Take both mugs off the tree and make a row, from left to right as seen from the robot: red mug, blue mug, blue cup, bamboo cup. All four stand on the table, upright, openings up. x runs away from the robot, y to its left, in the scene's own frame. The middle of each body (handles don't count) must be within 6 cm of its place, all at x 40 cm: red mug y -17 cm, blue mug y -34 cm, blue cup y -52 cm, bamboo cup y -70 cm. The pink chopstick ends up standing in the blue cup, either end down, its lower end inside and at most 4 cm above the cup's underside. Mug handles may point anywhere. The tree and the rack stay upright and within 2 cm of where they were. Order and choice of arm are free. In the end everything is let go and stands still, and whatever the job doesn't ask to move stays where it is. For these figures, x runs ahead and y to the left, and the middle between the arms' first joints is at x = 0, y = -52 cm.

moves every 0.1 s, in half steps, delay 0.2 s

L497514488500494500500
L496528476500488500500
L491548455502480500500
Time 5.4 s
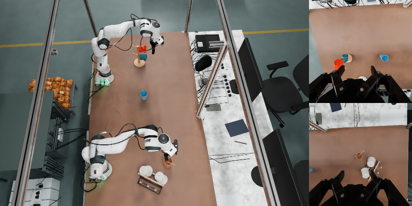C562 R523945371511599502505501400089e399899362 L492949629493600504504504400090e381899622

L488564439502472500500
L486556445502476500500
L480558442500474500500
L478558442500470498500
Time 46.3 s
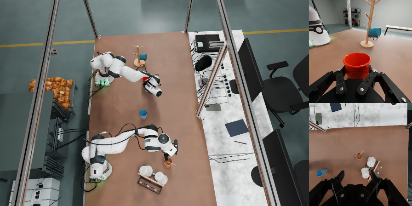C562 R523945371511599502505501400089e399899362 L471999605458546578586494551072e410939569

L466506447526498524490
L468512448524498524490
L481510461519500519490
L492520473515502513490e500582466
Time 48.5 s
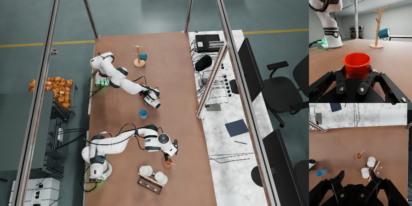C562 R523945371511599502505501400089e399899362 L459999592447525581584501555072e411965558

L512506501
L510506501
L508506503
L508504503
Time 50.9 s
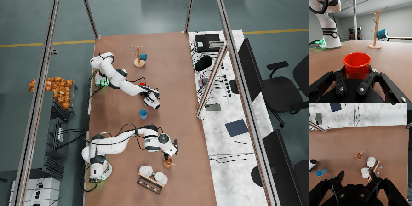C562 R523945371511599502505501400089e399899362 L461999592449523583585500553075e410967557

L492494499
L490488497
L488484497
L488484497
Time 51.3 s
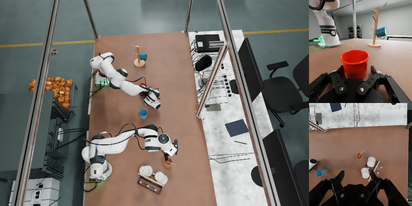C562 R523945371511599502505501400089e399899362 L462999593450525583585500552090e410968557

L488484497
L488482497
L488482497
L488482497
L495476488
L500470476
L509462463
L515456455
L524450450502496502500
L528446450502494502500
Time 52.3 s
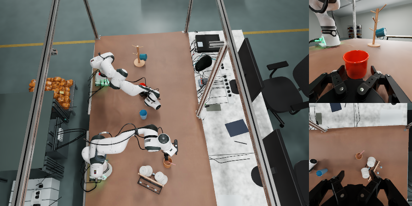C562 R523945371511599502505501400089e399899362 L464999589450526583586500552090e411969558

L531430458494488502500
L530416468488482501500
L531396484478474498500
L528378498468468496500
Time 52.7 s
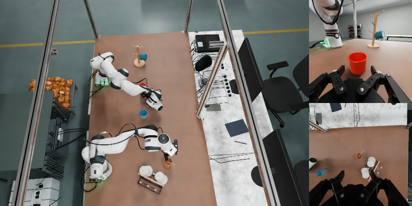C562 R523945371511599502505501400089e399899362 L469999582448528581584501554090e414969560

L525368510462462495500
L519362517456460493500
L512370525456458493500
L506382532456460495500
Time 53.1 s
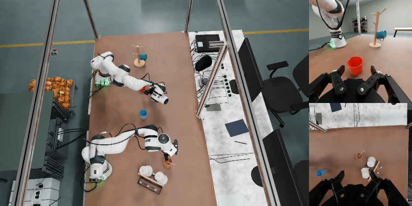C562 R523945371511599502505501400089e399899362 L477999583439543566576508564090e419960567

L499398542456460497500
L495410548456462497500
L492424556456464495500
L494432562456464493500
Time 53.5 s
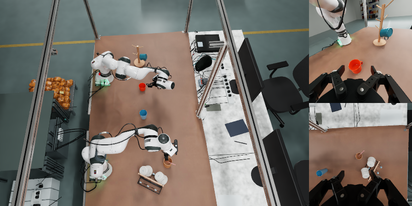C562 R523945371511599502505501400089e399899362 L483999589432560542564520574090e422947579

L493442568455464491500
L491450572455464491500
L483464547466474496500
L481472547466476496500
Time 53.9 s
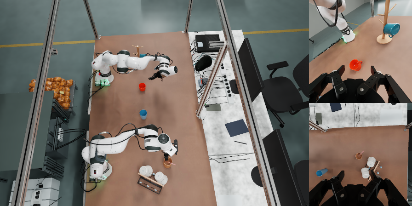C562 R523945371511599502505501400089e399899362 L487999601431571516553533578090e423937589

L484478549466476494500
L483484539472480494500
L484484551470478494500
L484484559466476494500
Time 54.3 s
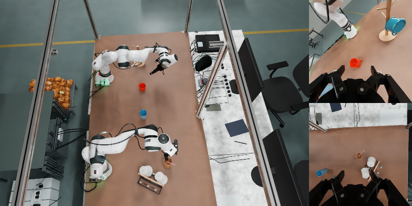C562 R523945371511599502505501400089e399899362 L489999611434575495545544578090e424931600

L482486551468478494500
L482490559467476492500
L484492561467476492500
L482494553469478492500
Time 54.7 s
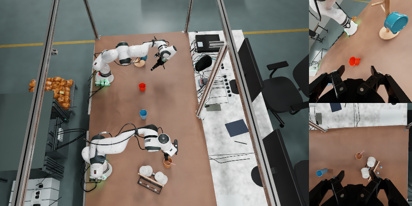C562 R523945371511599502505501400089e399899362 L491999621439577480540552576090e425930607

L482496557469478492500
L482500561467476492500
L482500557469478492500
L481506563467478490500
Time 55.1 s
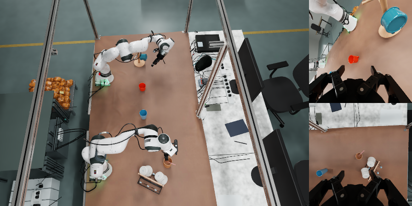C562 R523945371511599502505501400089e399899362 L492999633447576462536560571090e425929616

L481510565467478490500
L482514561469480492500
L482520561469480492500
L482520561467480492500
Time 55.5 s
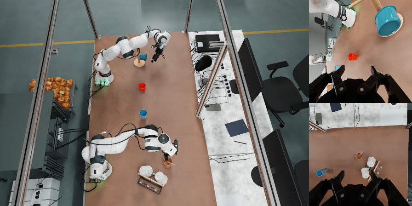C562 R523945371511599502505501400089e399899362 L491999647458573446533568566090e426930625

L480518555467480492500
L476516558465480491500
L476514560465480491500
L476510552467484492500
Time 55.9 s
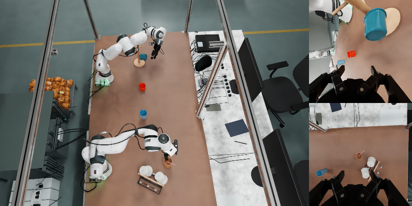C562 R523945371511599502505501400089e399899362 L489999661472566430531575559090e427934637

L474510554465482491500
L474508552465484489500
L477504542469486492500
L475500534471488492500
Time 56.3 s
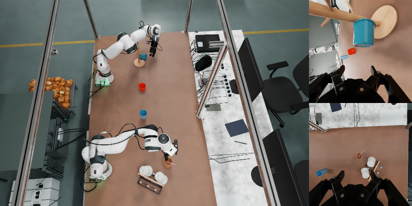C562 R523945371511599502505501400089e399899362 L486999671484558420531580551090e427938647

L476496524472490492500
L477490516474492494500
L484486505478494496500
L484484501480496497500
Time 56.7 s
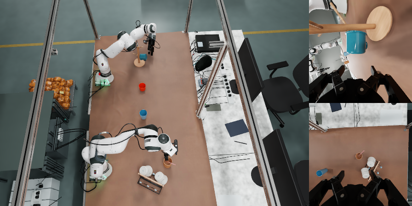C562 R523945371511599502505501400089e399899362 L483999678494549413532584545090e426943656

L484482497482496497500
L482480495482496497500
L482480495482496497500
L485478489484498499500
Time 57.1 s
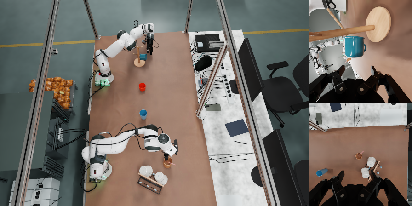C562 R523945371511599502505501400089e399899362 L481999681498544410533585541090e425945659

L483478487484498499500
L483478487484498499500
L483478487484496497500
L485478485484498499500e485488513
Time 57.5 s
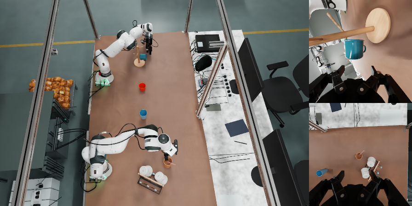C562 R523945371511599502505501400089e399899362 L479999683501541409533586539090e424946662

L487478481486498499500
L490478477488500501500
L490476477490500501500
L492476477492502503500
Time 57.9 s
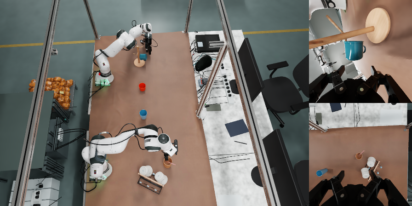C562 R523945371511599502505501400089e399899362 L478999684503538408534586537090e423946663

L492476477492502503500
L491476479494502504500
L489476479494502504500
L489476479494502504500
L489476479494502504500
L489476479494502504500
L489476479494502504500
L489476481494502504500
L489480485496500504500
L489486491
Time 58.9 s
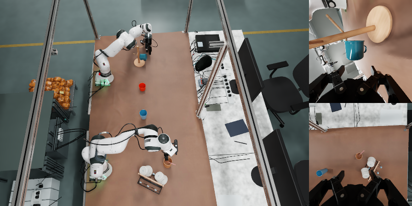C562 R523945371511599502505501400089e399899362 L479999682502536407535587535090e423946664

L490490493
L490494493
L490494493
L490494493
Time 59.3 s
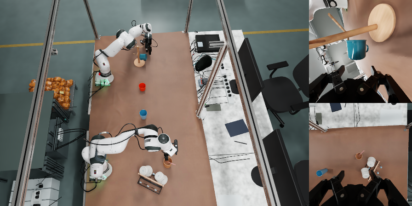C562 R523945371511599502505501400089e399899362 L478999682503536407535587534090e422945663

L490494495
L490494495
L492494495
L492494495
L492494495
L492494495
L492494495
L492494495
L494496496
L496498498
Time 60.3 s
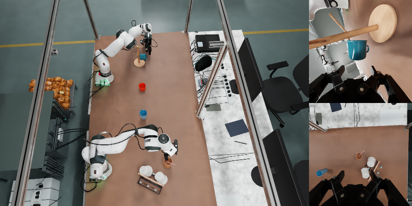C562 R523945371511599502505501400089e399899362 L478999681502536407534588534090e422945663

hold
hold
hold
hold
